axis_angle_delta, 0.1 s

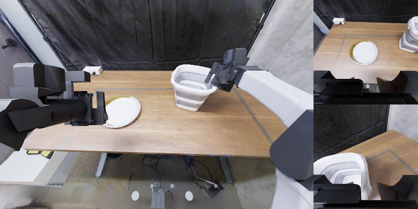R 600 -267 162, 80 -19 -57, -37 -90 -21, 74. L 336 255 214, 72 0 -69, 2 -100 1, 74. Camera 100 25 544, 68 3 -73, 2 -100 -2

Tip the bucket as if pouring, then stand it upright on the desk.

right position: -1.8 -0.1 2.8; rotation: -0.90 0.35 0.27 1.4; gripper: 7.4
left position: 0.0 0.0 0.0; rotation: -0.14 0.94 0.31 0.1
